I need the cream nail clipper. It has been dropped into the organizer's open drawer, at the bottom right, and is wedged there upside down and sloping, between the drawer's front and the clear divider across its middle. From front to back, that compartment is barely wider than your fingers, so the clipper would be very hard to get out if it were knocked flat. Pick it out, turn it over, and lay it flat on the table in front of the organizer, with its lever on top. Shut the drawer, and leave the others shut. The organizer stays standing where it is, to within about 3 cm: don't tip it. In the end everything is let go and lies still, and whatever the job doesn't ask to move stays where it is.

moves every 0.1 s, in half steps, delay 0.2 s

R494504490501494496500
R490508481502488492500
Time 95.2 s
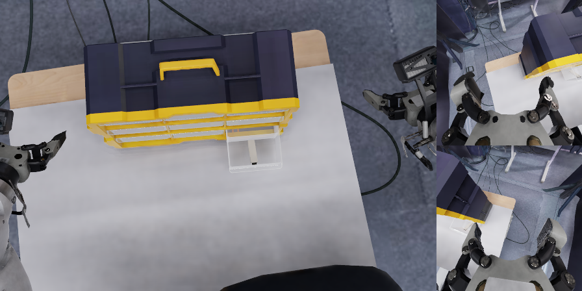C581 R584744324465559573591503541120e631716205 L418738298512560579599499485121e437729180

R479518465503478486494
R472524453506472483493
R469528446504468480491
R469528446505466479495
R469526448505466479493
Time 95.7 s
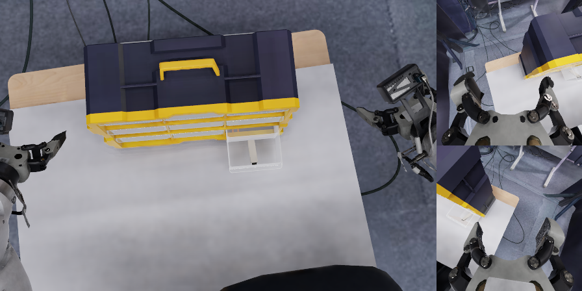C581 R578748315458561567580490559113e634713202 L418738298512560579599499485121e437729180

R467528447504466480495
R466528451504466480493
R467528454505468479495
R467524456505466479493
R464524457504466480495
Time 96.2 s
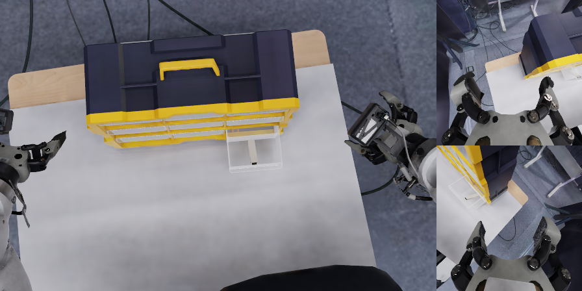C581 R571754304452566558556473578103e638707200 L418738298512560579599499485121e437729180

R468522462504466480493
R465522464504466480495
R466518468507466479493
R466518470507466479495
R467516472506466481493
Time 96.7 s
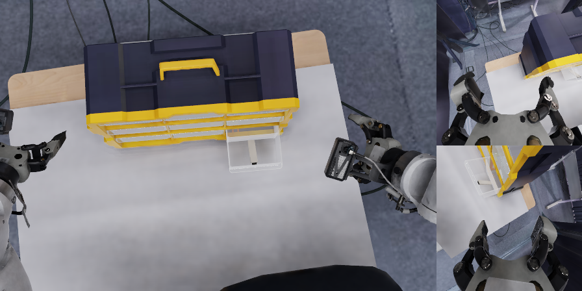C581 R563759295449573546525462589094e641703205 L418738298512560579599499485121e437729180

R467516474504466480495
R466514478504466480493
R465512482506466481495
R467512484508466481493
R467512484508466481495e491504547
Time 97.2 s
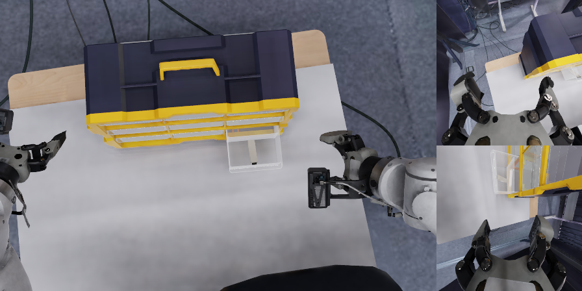C581 R555764288452581533486456589083e640704214 L418738298512560579599499485121e437729180

R466512488506468481493e488504553
R469512491507466479495
R466510495506466481493
R464510494506468481495e476512554
R466510498508468481492e484482579
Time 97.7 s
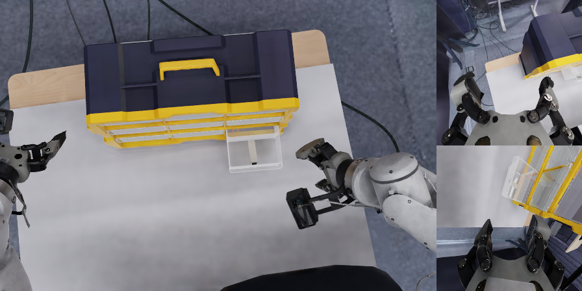C581 R548767285458588524455457578074e637705225 L418738298512560579599499485121e437729180

R469510499507466479495
R474510505507466479493
R472508508509466479495
R471506510509464479493
R471506512509464479495e453436600
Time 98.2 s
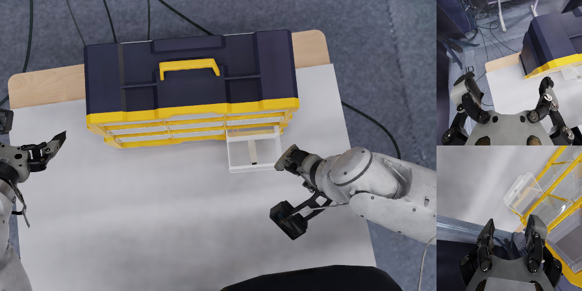C581 R539771284469593517426465557063e629699246 L418738298512560579599499485121e437729180

R472504516509466477493
R474504517509466477495
R471504518509466479493
R473506521509464479495e418428574
R472504523509464477493e411426566
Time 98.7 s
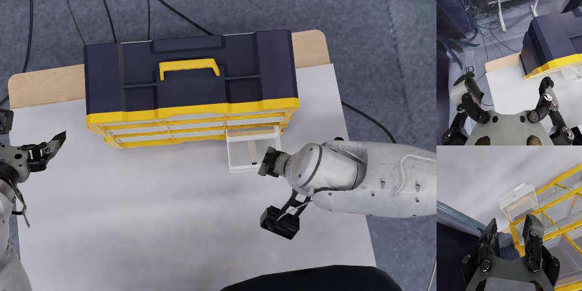C581 R531773286481597515407477530054e616686266 L418738298512560579599499485121e437729180

R476502525509468479495
R483502519505480487500
R489502514505486489495e448458523
R489502512505484489495e444454520
R488500516505484489500
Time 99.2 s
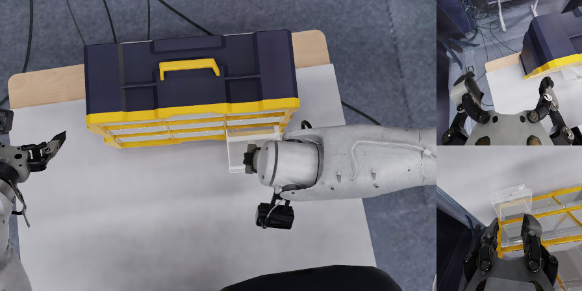C581 R526774289490598515401489510047e601675276 L418738298512560579599499485121e437729180

R490502516504486491500
R492502510503490495500e457462509
R492500508503490495500e451454508
R495498513504486491500
R495500511504490493500
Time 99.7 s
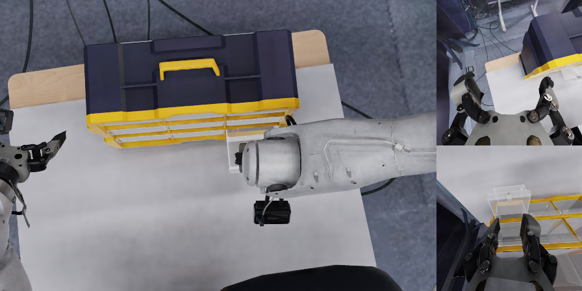C581 R523774291495598517400495498044e590667279 L418738298512560579599499485121e437729180

R499500506
Re485482501
Re485484501
R501498504
hold
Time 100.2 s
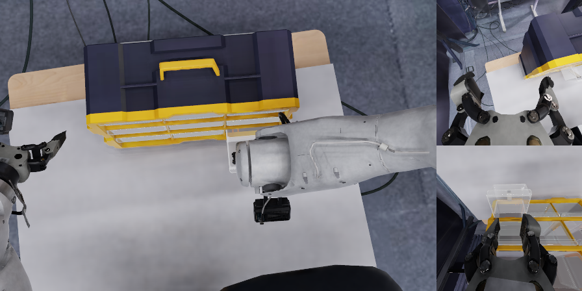C581 R522774292497598518400498494044e585663279 L418738298512560579599499485121e437729180

hold
hold
hold
hold
hold
hold
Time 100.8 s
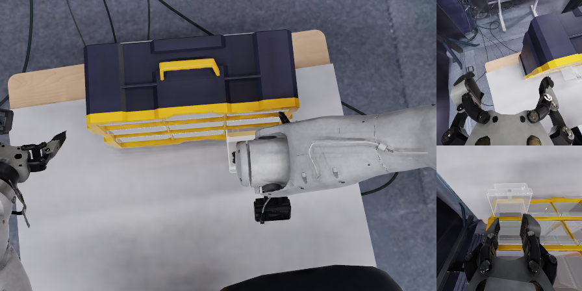C581 R522774292497598518400498494044e583663279 L418738298512560579599499485121e437729180

hold
R500520510498500500500
R500538518496500501500
R503558523494500499500
R505568524494498499500e451518501
R505556515e453508500
R508552510
R503556503
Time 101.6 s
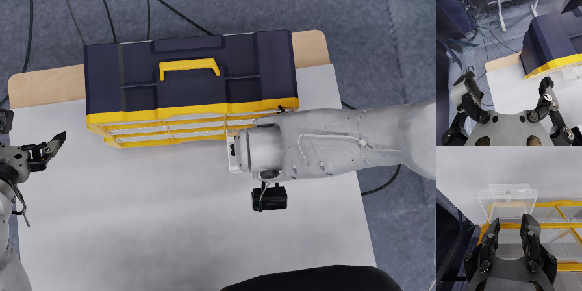C581 R522786298496599515400497493044e578667279 L418738298512560579599499485121e437729180

R503546495
R504538493
R501536496
R501536494
R501530496e480518496
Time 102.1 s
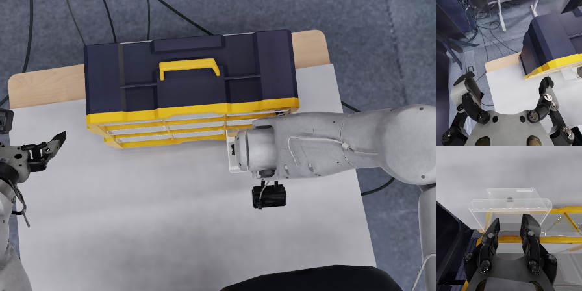C581 R522797298497599515400498493044e573672279 L418738298512560579599499485121e437729180

R501522496e482510496
R503518497
R501518496
R501518494
R501516494
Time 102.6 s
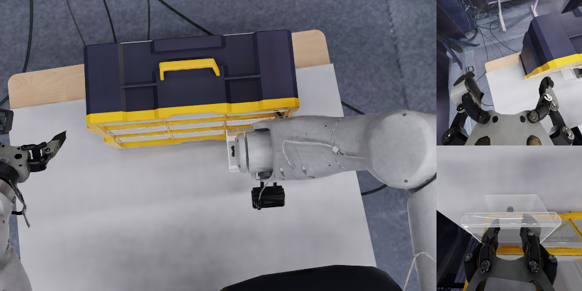C581 R522802298497599515400498493044e570676278 L418738298512560579599499485121e437729180

R501516496
R499514496
R501508496
R501504494
R501502496
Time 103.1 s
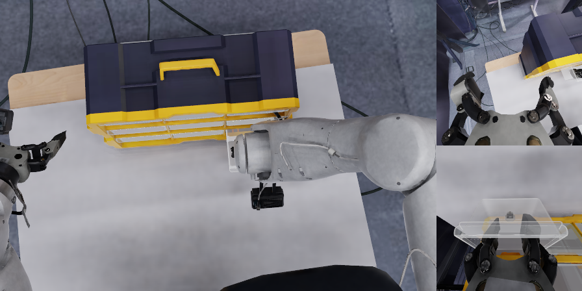C581 R522805298497599515400498493044e569678278 L418738298512560579599499485121e437729180

R501502496
R501502496
R501502496
R501502496
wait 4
R500500500500500500460
R500500500500500500460
R500500500500500500468
R500500500500500500484
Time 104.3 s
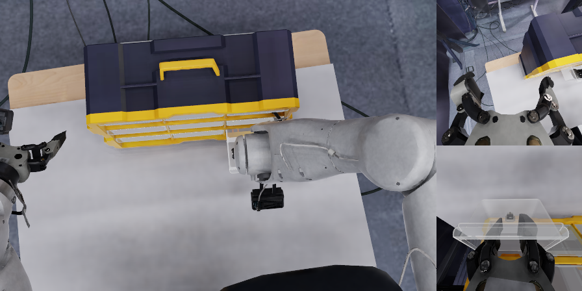C581 R522805298497599515400498493016e569678278 L418738298512560579599499485121e437729180

R500500500500500500484
R500500500500500500484
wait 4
R500488500
R500476500
R499450506 L499504496502502500500
R496430507 L500508492504506499500
R496446509 L498508491
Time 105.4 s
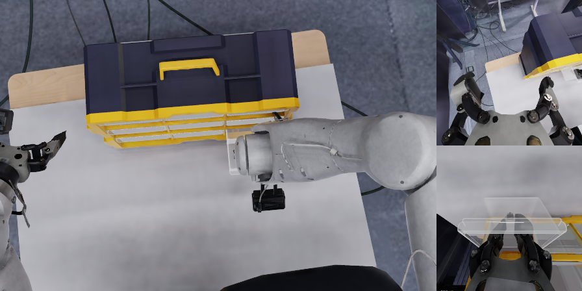C581 R523801297497599514400498493016e571675278 L418738298513559579599500485121e437729179

R496446507 L495514485504506499493
R500434502500502500490 L498518481508512500493
R495432505 L495524476506510499495
R495442493493506511490 L499530469511516498491
R499448477486512517490 L503538460515524497492
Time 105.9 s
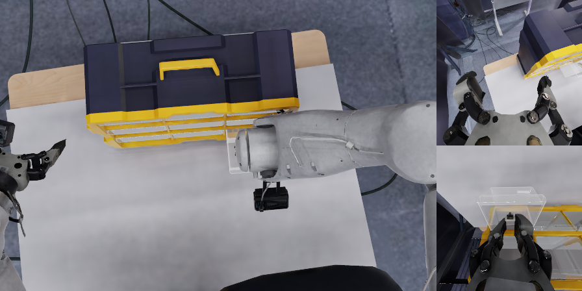C581 R523786297497599514400498494016e576665279 L418741295520555581597500477114e437728173

R501458469481518522490e554468498 L507550452515526495487e478476444
R495470466478520526490e556482496 L512548456517526496491e472474451
R499478467476520523490 L525550454515528499487
R497480469476520523490 L534548458515528497491
R492480470476520525490 L543540464517528496487e455468472
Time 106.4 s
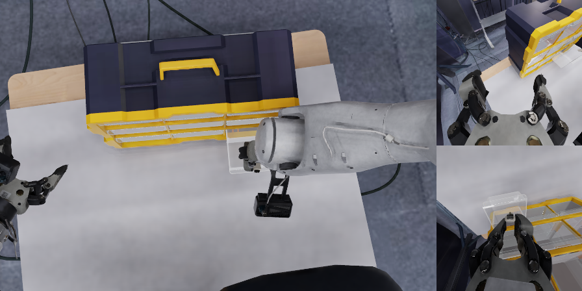C581 R522778288477597496403478512016e589659278 L423750285543538582587505452094e432723163

R492482470476522525490 L550546462515530497491e448464478
R490486471476520525490 L560544462515530497487
R488486473476520525490 L565540467515528495491
R493492486486514515490 L544526479509518496495e459474501
R492492488487512513490 L544522485509516498492e454472506
